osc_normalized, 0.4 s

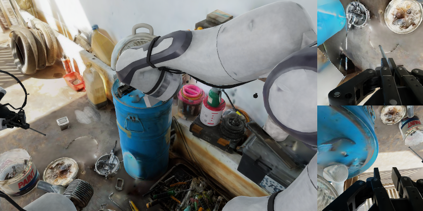R 550 105 617, 34 54 -77, -75 65 12, 25. L 531 527 457, 32 -32 -89, -8 93 -37, 6. Camera -110 5 1150, 74 -4 -67, -3 -100 2

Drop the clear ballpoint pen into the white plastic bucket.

[0.039, -0.093, 0.000, -0.066, 0.089, -0.179, 0.32, 0.027, 0.233, -0.148, 0.201, -0.021, 0.072, 1.00]
